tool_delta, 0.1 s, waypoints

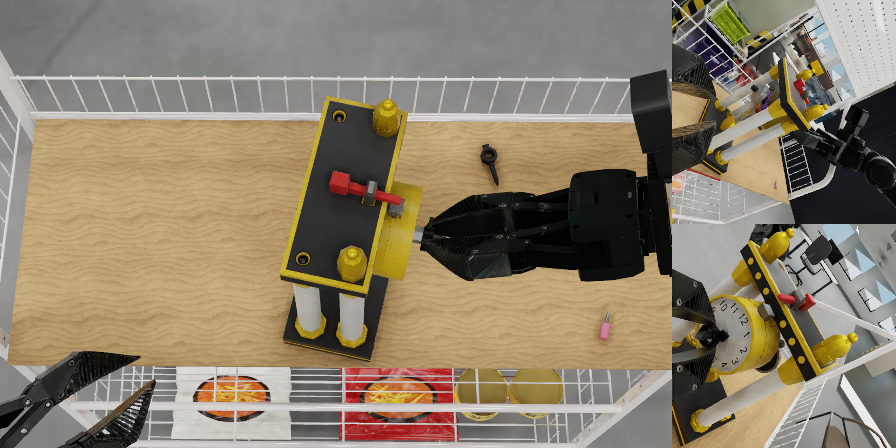R 89 861 313, -94 33 2, 20 50 85, 20. L -162 838 186, 76 20 62, 50 43 -75, 21. Camera 1025, 0 94 35, 100 0 0

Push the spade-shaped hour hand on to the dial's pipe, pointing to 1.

R498501498500500500480 L500499500500501500501
